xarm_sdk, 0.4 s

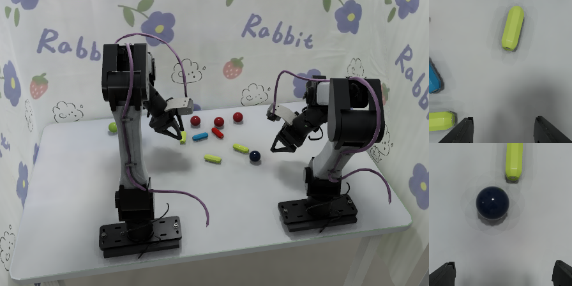R 215 -182 88, 32 49 -81, 81 -59 -3, 58. L 306 99 94, -17 -54 -82, -96 26 3, 37. Camera -660 162 864, 75 -13 -65, -17 -99 0
right.set_servo_cartesian([215.3, -181.7, 88.0, -177.8, -35.8, 52.7])
right.set_gripper_position(555)
left.set_servo_cartesian([305.6, 99.4, 94.1, 178.1, -34.6, -104.2])
left.set_gripper_position(349)

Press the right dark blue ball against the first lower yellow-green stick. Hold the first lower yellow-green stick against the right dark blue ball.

right.set_servo_cartesian([224.4, -152.2, 60.8, -179.5, -39.6, 59.4])
right.set_gripper_position(549)
left.set_servo_cartesian([291.3, 57.3, 54.2, 178.9, -38.2, -119.0])
left.set_gripper_position(347)
